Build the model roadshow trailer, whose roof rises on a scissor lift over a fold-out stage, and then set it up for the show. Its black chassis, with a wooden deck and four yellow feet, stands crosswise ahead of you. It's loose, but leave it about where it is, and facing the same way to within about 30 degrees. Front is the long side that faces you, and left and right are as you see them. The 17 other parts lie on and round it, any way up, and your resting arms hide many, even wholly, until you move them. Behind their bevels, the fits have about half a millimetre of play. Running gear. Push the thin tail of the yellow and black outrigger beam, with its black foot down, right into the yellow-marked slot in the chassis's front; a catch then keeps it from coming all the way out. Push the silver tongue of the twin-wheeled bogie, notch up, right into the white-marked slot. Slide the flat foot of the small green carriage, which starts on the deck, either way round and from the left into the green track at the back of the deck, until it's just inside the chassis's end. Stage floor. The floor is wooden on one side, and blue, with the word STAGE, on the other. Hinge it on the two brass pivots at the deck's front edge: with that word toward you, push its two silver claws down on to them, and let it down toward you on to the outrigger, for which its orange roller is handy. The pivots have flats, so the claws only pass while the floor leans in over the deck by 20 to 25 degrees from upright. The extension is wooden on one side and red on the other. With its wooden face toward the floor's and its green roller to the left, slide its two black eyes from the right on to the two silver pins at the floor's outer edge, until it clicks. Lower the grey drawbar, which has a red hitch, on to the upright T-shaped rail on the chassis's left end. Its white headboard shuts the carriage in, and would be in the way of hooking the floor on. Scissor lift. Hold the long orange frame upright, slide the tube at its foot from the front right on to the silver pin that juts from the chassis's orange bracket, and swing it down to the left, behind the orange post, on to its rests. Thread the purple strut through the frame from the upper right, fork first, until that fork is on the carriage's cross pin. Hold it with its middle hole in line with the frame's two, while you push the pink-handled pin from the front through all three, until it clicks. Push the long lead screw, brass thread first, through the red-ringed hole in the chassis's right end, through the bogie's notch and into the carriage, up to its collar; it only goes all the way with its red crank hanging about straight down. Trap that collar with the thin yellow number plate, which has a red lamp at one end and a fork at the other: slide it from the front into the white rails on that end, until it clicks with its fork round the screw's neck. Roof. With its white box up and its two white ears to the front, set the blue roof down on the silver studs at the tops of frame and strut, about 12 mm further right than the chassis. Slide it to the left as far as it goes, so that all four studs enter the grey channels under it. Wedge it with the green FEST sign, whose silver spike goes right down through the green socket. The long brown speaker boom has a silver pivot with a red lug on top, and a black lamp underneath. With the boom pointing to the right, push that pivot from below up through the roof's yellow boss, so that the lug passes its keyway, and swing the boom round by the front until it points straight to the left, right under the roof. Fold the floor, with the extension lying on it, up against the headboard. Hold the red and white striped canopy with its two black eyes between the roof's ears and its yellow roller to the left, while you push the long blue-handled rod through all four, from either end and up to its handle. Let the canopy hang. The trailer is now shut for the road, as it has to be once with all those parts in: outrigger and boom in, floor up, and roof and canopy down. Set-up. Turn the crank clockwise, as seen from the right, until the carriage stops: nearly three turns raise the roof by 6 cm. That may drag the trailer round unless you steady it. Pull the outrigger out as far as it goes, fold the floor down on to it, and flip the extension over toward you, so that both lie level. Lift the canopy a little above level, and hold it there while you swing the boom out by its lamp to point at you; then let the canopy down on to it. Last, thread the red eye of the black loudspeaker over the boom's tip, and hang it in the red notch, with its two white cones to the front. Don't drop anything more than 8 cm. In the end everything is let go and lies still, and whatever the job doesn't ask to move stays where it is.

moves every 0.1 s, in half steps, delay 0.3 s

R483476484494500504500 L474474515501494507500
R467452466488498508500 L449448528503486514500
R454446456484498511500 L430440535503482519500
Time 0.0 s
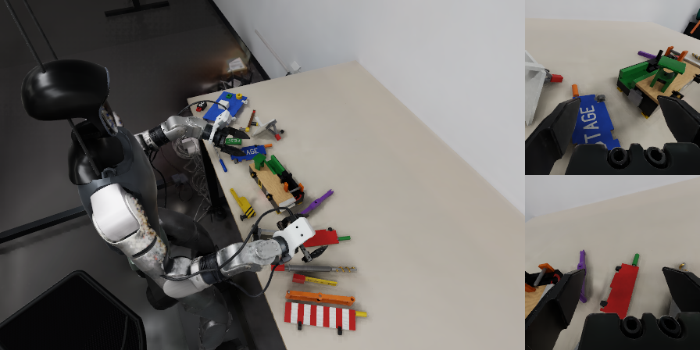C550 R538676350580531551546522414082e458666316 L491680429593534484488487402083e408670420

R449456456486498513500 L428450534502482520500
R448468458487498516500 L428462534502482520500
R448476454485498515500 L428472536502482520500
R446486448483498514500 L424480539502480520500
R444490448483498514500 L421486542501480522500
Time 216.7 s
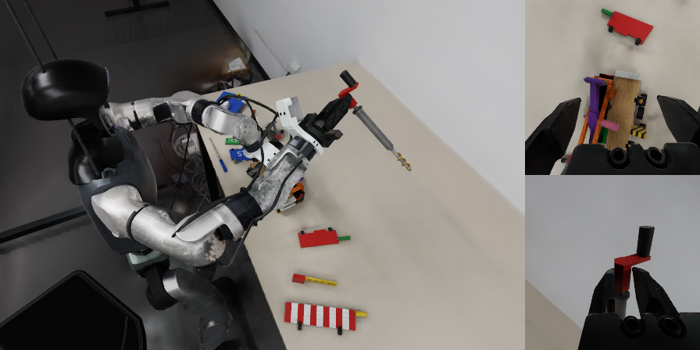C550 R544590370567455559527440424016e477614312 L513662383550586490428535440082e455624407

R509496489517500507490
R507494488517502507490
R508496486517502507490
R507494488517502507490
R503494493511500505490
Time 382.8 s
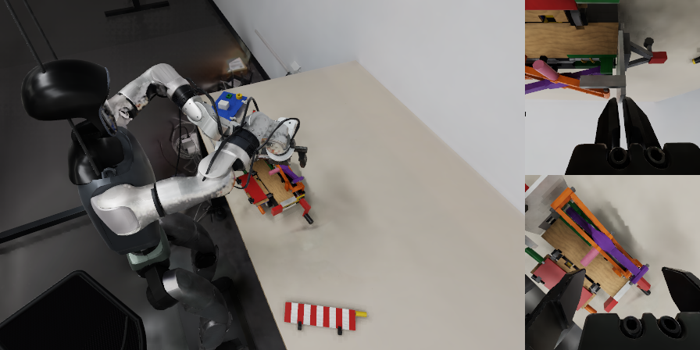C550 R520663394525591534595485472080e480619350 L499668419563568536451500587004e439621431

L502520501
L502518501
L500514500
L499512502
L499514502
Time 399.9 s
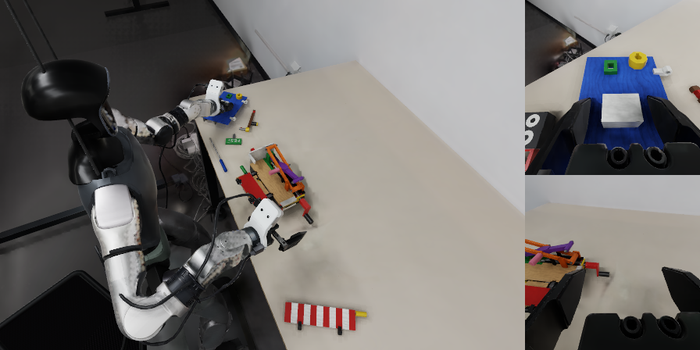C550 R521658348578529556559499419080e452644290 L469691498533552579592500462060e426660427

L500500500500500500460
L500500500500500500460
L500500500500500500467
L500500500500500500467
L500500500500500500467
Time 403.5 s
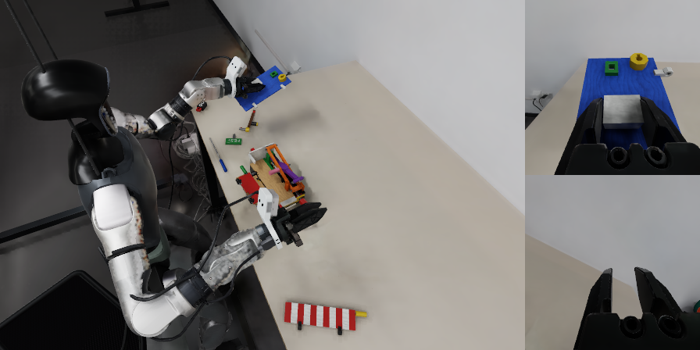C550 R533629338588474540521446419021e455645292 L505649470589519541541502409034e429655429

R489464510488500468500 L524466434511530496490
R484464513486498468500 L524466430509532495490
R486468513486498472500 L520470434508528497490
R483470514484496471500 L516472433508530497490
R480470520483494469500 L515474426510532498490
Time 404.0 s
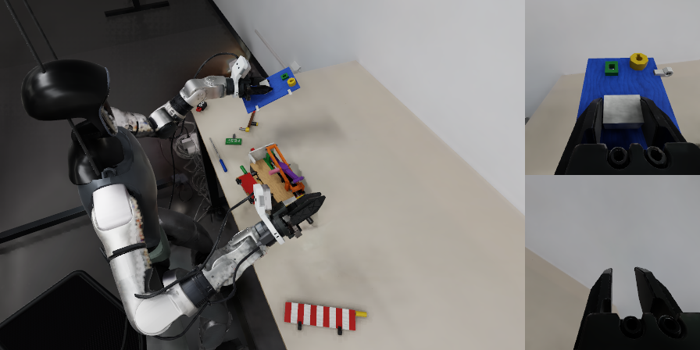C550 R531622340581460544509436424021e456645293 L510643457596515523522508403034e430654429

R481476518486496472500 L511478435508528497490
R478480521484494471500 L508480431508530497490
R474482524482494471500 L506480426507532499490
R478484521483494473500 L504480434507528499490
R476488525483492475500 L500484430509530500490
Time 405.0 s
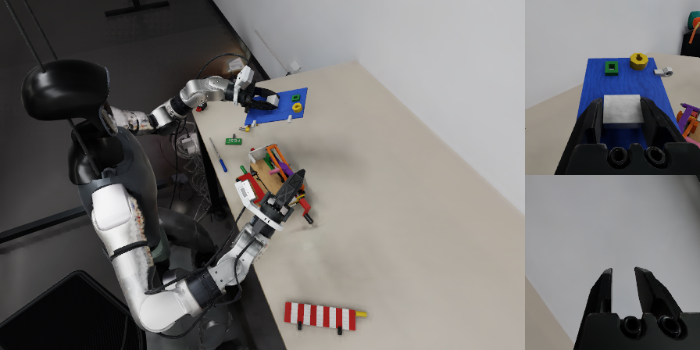C550 R521615350555446563487419442021e459643293 L513638425596515477474522406034e431652430

R474512526478488480500 L486496437507528503490
R471516527476488479500 L482496431507530503490
R476512525480490480500 L482498442506526502490
R476520525479488482500 L477502442505528504490
R474528524476486481500 L472504438507532505490
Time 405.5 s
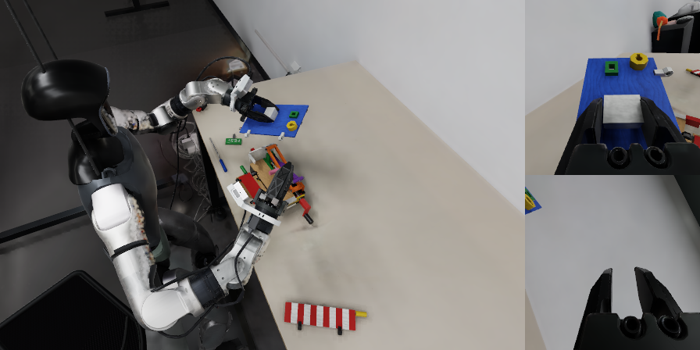C550 R515618356540449576477414455021e460642294 L510638410588520457453527416034e432651430

R479524519479488484500 L477502448507526505490
R479532519476488485500 L473506447507526505490
R476538520474486484500 L468510443508530508490
R480532515477488488500 L471506452504526506490
R480542515474488489500 L486500477501514503490
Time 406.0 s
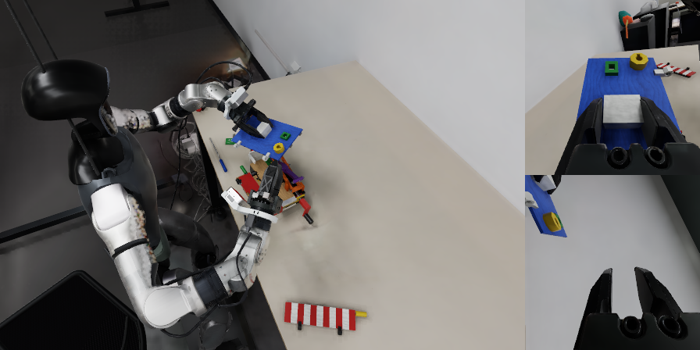C550 R510624360527459587470410467021e461641294 L504641398576527441435529430034e432650430

R478552515468486488500 L497494497
R484540511476488490500 L503492503
R488538503477490492500 L504490506
R489538500480490496500 L504490506
R488540502477490497500 L504490506
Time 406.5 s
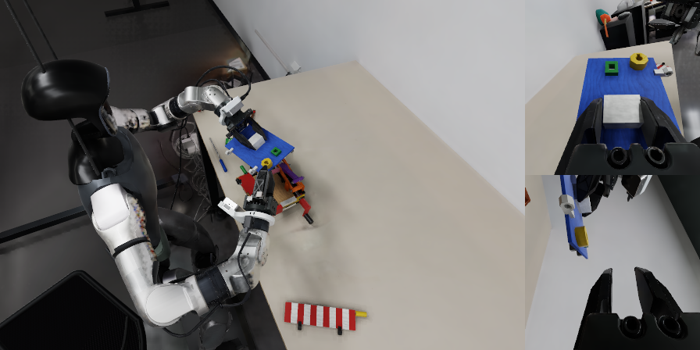C550 R505633363515476596465408482021e462639294 L501642393569531434427529438034e433650431

R491530500484494497500 L504490506
R495520507488496497500 L502492505
R497514512493496497500 L501496503
R497512516494496499500
R500512515494498499500
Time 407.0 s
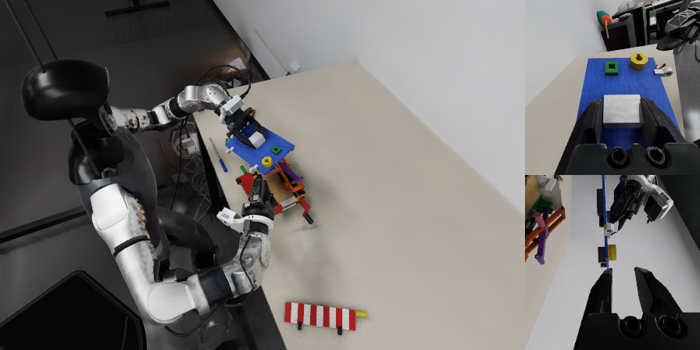C550 R503640364509489599463407493021e463638295 L502641393570530435428529437034e433650431

R501510513
R501508513496498500500
R501506513496498500500
R500502509
R502502505
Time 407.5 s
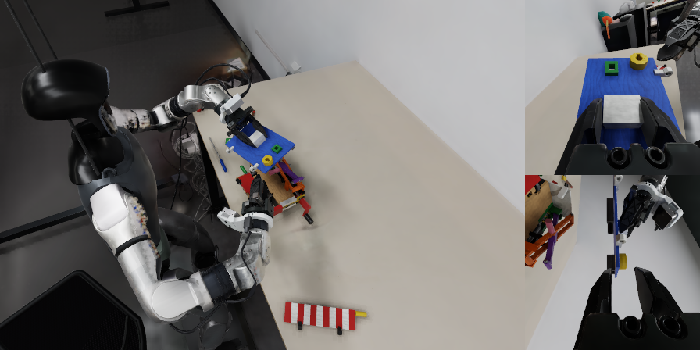C550 R502643367506494600463407497021e464639296 L502641393570530435428529437034e433650430

R501496503
R501496503
R502494501
R502494501
R502494501
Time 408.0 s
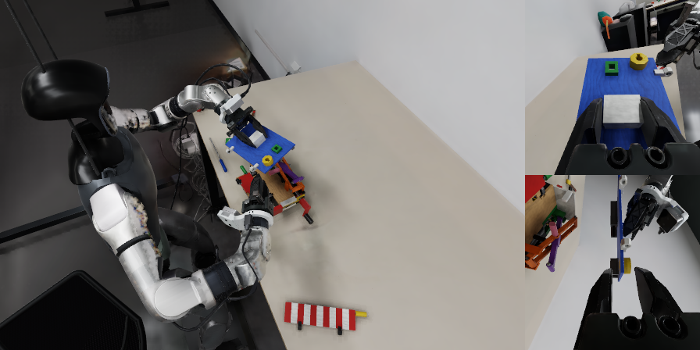C550 R502644368506496600463407498021e465639296 L502641393570530435428529437034e433650430

R502496501
R502496501
hold
hold
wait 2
R501500513
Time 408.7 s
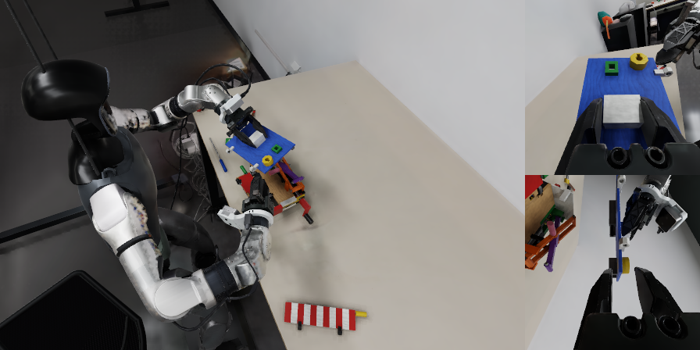C550 R502644368506495600463407498021e465640297 L502641393570530435428529437034e433650430

R500502524499502497500
R498502530
R497502527
R497500516
R499500513
R498500514
R498498519
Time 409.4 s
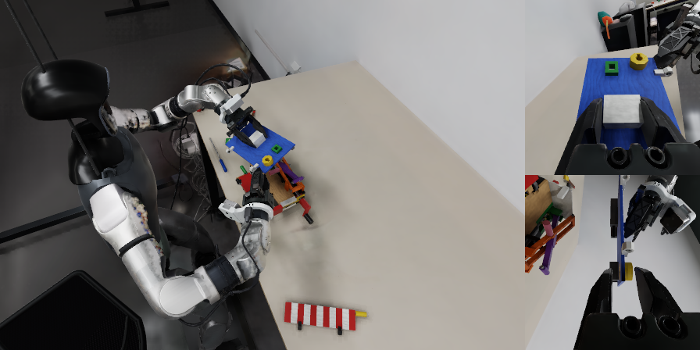C550 R503644373507495600462408498021e466641298 L502641393570530435428529437034e433650430

R498498519
R497500516
R498500510
R498500506
hold
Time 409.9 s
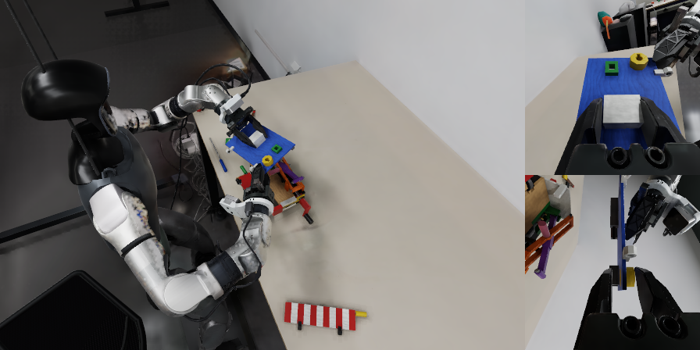C550 R503644376507496600462408499021e467642300 L502641393570530435428529437034e433650430

hold
hold
R499498502500500500478
R499498502500500500478
R499498502502500501490
hold
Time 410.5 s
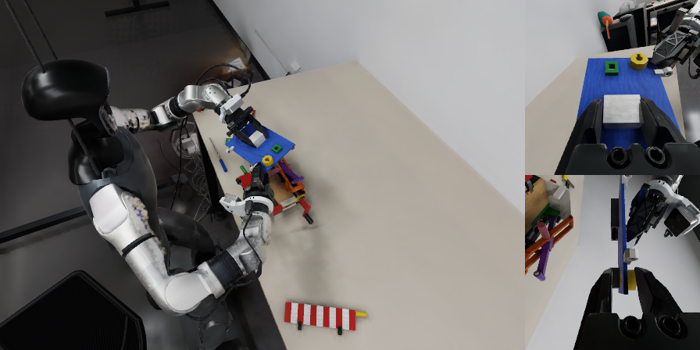C550 R503644377507496600462407499009e468642300 L502641393570529435428529437034e433650430

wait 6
L501500498500500500518
L500500500500500500518
L500500500500500500516
L501504503
L501504503
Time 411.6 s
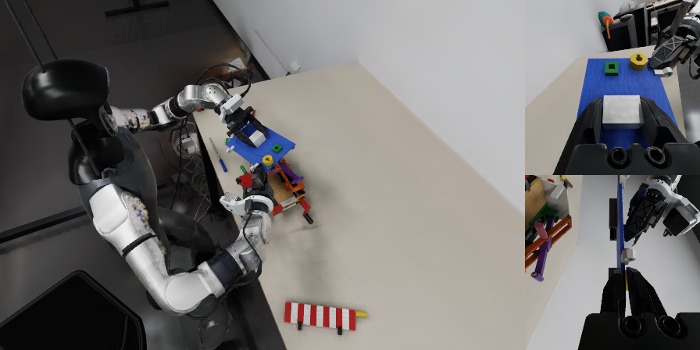C550 R503644377507495600462407498004e468643300 L502640393570529434428529437050e433650430

L501504503
L501504503
L487498516
L475494526
L468486528
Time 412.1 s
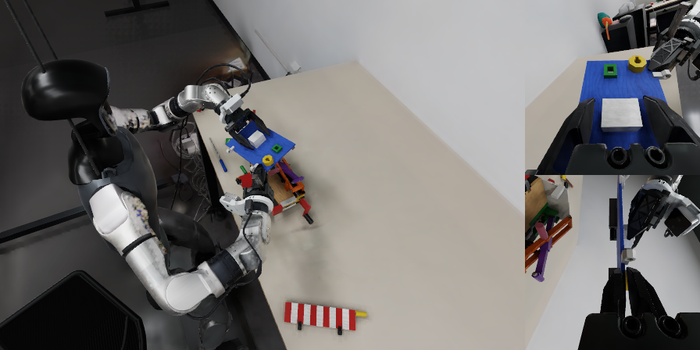C550 R503644377507495600462407498004e468643300 L502641393570529435428529437051e432649431

L478486515
L482490512
L484492513
L484494517
L486492513
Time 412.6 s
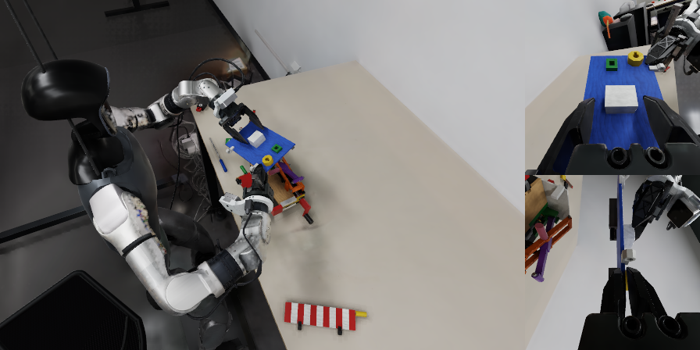C550 R503644377507495600462407498004e468643300 L497639397570530435428529437051e429649433

L486494512
L486492512
L486494512
L489496510
L493498506
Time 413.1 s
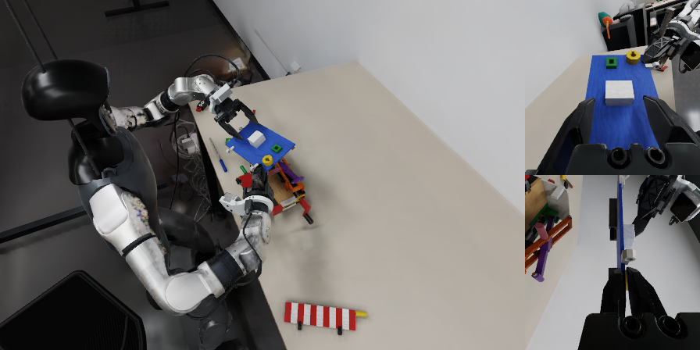C550 R503644377507495600462407498004e468643300 L494638400570529435428529437051e426649434

L497498503
hold
hold
hold
hold
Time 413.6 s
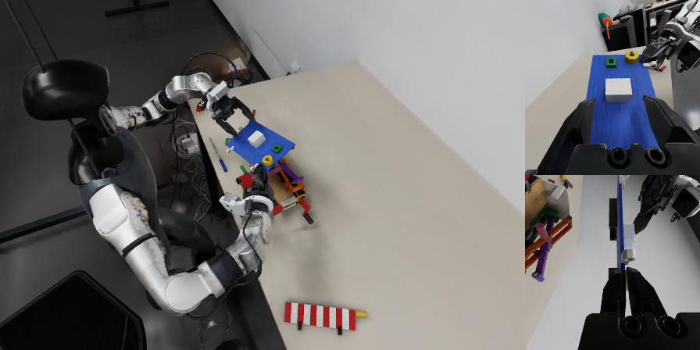C550 R503644377507495600462407498004e468643300 L493637401570529435428529437051e425649435

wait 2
R513514501502506510496 L477492518495490502531
R527528503502512520496 L454482535488480503531
R531532505504512526496 L449476537486478503519
R532538507504514530496 L451502527487480510500
R533542510504514532496 L452532525488478517500
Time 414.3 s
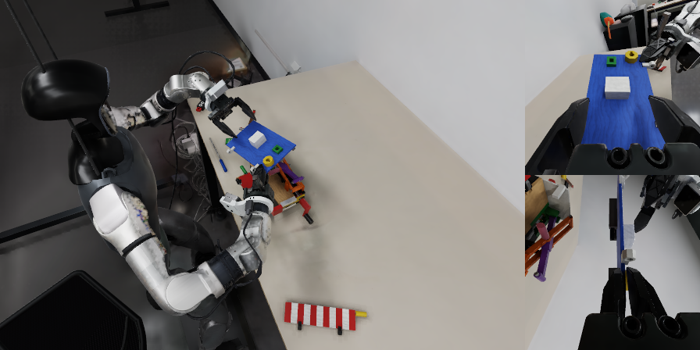C550 R504646377510495599466406499004e468644301 L489637405573529438432526432079e422649436

R526534509503512528496 L461540520491482516500
R525540508501510527496 L468544514491484516500
R522546510501510527496 L475558513490484518500
R519546512502510525496 L478560510489484519500
R511546509502506516496 L489562510487484516500
